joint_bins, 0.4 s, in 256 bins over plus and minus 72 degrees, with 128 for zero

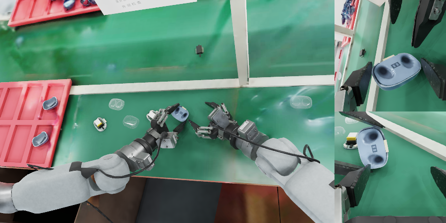R joints -33 36 -29 102 50 -3 -10, 513 -26 26, 57 74 -34, 79 -61 -1, 80. L joints 16 -37 57 -117 -6 31 -15, 505 28 33, 79 -46 -41, -55 -23 -81, 63. Camera 145 -196 846, 39 29 -87, 12 -96 -27

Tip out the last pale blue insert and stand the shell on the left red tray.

128 129 128 127 128 128 128 201 122 128 134 128 137 131 133 110
